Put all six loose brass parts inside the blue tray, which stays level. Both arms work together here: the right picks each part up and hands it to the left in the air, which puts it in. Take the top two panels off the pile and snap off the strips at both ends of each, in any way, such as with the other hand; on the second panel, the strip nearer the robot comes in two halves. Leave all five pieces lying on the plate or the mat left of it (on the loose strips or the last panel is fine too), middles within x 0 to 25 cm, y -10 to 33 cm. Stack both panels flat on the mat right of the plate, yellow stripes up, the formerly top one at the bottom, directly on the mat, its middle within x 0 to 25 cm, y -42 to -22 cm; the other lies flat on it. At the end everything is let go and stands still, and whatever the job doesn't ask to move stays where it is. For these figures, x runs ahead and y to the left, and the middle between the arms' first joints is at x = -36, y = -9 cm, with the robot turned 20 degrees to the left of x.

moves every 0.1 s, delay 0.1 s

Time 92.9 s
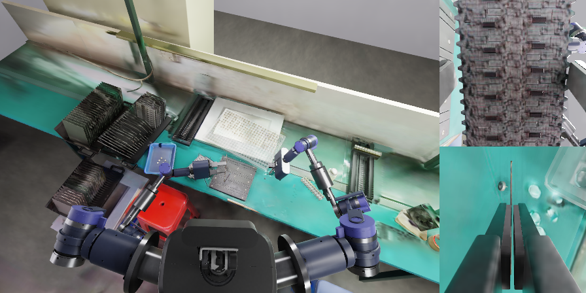C557 R579808399473596502515502599001e645768331 L513788398599501515501400500076e394787310

R479499503493533513500e481521477
R474501503492539516500
R473502503492540517500
R473502503491541517500
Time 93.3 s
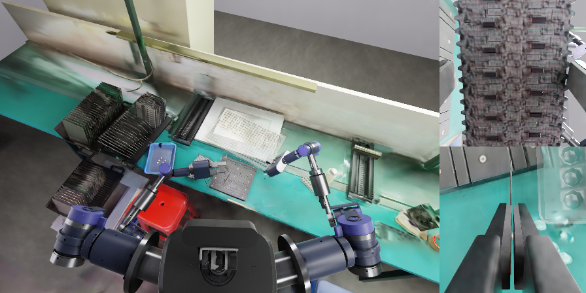C557 R569807401456589512561519577001e638776322 L513788398599501515501400500076e394787310

R473503503491542517500
R473502504491541517500
R473502503491541517500
R473502503492541516500e444515451
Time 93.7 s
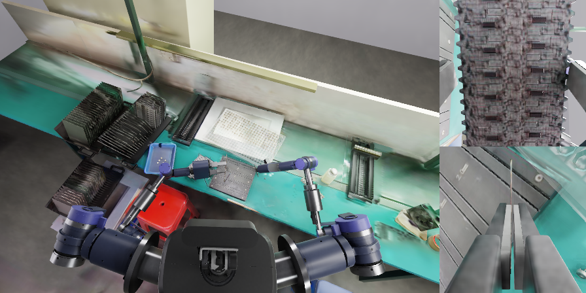C557 R558807404448579533586547522002e624785305 L513788398599501515501400500076e394787310

R474502502493537515500e441509454
R475502502493534514500
R482506501494526510500
R488508501496517507500
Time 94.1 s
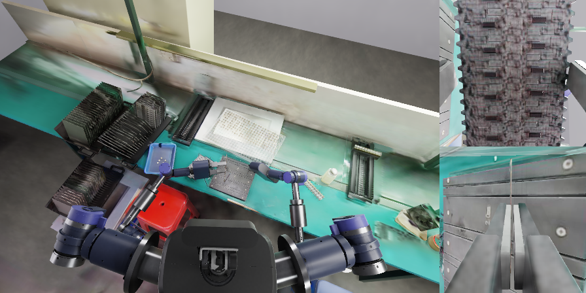C557 R547809405456572554569565469002e601789287 L513788398599501515501400500076e394787310

R493512500498509504500
R496515499499503502500
R499510499500501501514
R500502499500500500511e505501499
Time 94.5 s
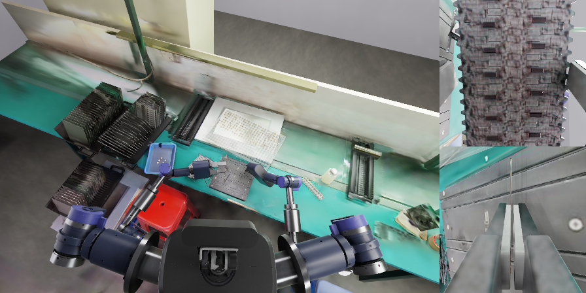C557 R546814406459571557564567462010e595788282 L513788398599501515501400500076e394787310

Re505501502
hold
hold
hold
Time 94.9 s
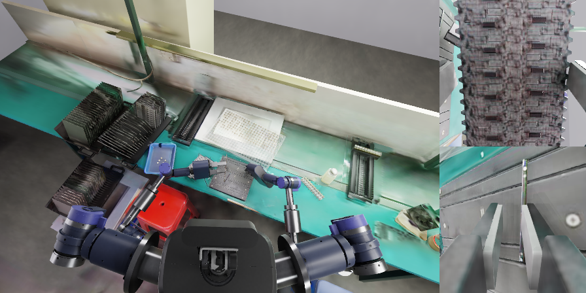C557 R546814405459572556564567462013e596789281 L513788398599501515501400500076e394787310

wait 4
R504494499500500500505
R507487498500500500505
R508476497501499503516
R509468496502497507515
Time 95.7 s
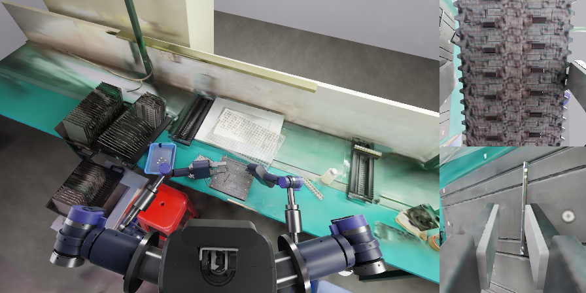C557 R547810404458571556563567462023e597789282 L513788398599501515501400500076e394787310

R499472499505492515519
R489478501507489521516
R480478503509486530526
R472477504511482537522
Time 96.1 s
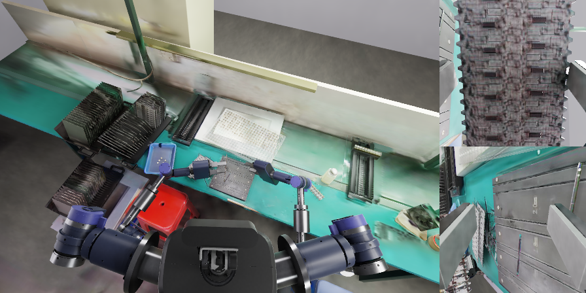C557 R542796405428545553543589482064e602789283 L513788398599501515501400500076e394787310

R471480504509484534521
R473484505507487529515
R466487505505491520508
R460492505502495512500
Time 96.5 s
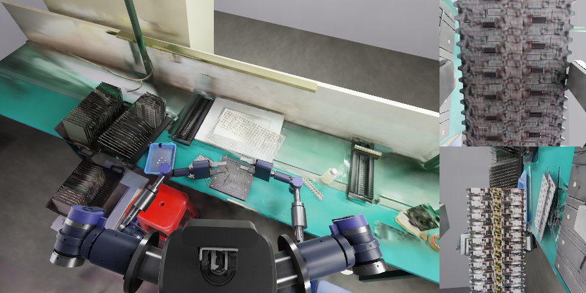C557 R533790407409508541508600498087e602789287 L513788398599501515501400500076e394787310

R468496503501497505500
R478498502
R489500500
R497500500
